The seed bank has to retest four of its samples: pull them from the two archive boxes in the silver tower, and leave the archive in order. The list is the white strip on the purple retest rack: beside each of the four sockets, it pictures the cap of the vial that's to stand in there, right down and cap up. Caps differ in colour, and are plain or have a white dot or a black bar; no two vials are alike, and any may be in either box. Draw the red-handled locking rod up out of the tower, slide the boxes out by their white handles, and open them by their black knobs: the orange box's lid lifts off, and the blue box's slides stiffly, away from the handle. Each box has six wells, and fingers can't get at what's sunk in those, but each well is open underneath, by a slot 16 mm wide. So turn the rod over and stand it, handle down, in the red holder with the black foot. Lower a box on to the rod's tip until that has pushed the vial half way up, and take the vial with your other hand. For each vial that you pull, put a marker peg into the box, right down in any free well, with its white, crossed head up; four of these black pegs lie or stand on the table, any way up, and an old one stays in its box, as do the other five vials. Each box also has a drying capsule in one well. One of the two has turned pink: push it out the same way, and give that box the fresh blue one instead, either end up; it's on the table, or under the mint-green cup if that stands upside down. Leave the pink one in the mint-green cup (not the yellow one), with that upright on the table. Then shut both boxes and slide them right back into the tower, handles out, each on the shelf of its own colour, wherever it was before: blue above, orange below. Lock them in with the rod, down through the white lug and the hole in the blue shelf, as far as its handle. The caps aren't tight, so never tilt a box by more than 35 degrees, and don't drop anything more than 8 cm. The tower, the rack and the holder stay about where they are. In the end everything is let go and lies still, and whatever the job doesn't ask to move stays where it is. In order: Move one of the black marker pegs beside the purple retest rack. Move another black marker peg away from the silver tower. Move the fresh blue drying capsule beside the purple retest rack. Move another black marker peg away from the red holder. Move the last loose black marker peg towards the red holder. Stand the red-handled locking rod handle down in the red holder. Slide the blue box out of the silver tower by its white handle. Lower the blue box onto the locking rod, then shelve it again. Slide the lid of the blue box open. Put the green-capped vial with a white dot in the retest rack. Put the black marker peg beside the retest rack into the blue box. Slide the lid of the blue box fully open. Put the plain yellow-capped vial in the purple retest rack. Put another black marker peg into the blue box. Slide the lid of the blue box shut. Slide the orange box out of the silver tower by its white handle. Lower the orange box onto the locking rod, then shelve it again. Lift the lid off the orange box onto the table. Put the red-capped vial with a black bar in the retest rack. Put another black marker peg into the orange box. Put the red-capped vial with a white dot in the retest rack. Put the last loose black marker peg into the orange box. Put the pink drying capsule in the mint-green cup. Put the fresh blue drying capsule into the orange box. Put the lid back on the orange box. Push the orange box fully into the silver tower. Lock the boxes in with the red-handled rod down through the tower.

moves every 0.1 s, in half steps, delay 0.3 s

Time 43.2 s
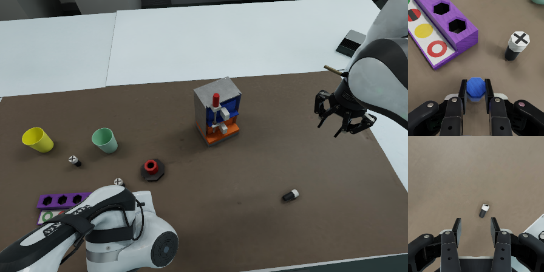C559 R582631330502600494572494431044e605561217 L427692292442571540557500582025e413563197

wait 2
L498496498500500500520
L498496498500500500520
L498496498500500500520
L498496498500500500511
L500494500
L502494500
